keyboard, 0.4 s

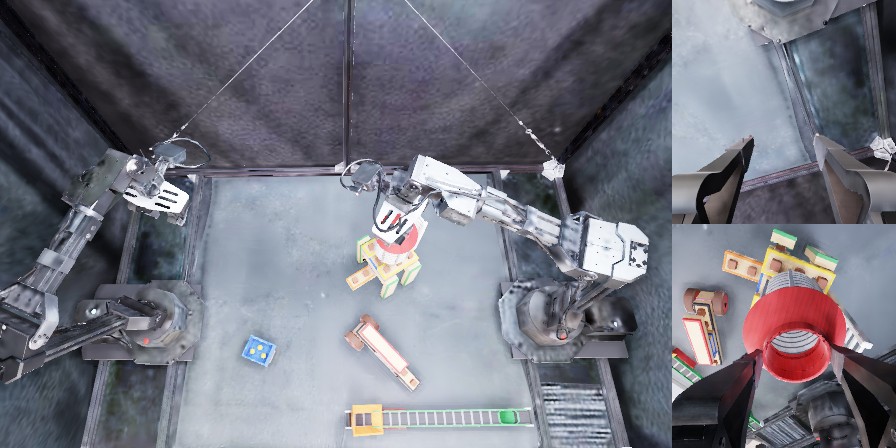R 111 769 323, -2 100 1, 58 1 81, 50. L -383 820 374, 0 100 0, -94 0 34, 55. Camera 1056, -2 92 40, 100 2 0

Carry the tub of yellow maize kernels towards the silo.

R> a3 r17 w1 z9
